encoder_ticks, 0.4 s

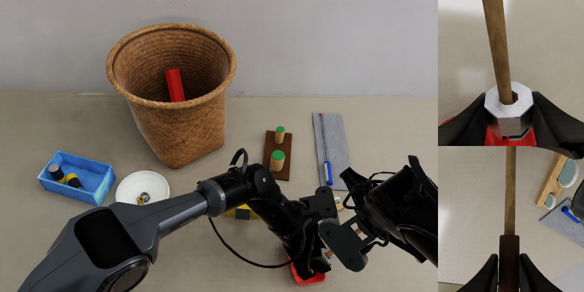R joints 21 79 -47 -25 51 -94, 283 -284 167, 38 -26 -89, 79 59 16, 16. L joints -50 142 -113 -50 55 67, 254 -214 56, -28 -66 -70, -95 7 31, 33. Camera -15 -27 723, 63 1 -78, 2 -100 0
2288,2945,1510,1768,2626,975,16,1483,3664,758,1479,2669,2815,33

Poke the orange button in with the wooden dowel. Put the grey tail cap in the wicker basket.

2199,2934,1417,1823,2696,834,0,1483,3664,758,1479,2668,2815,0
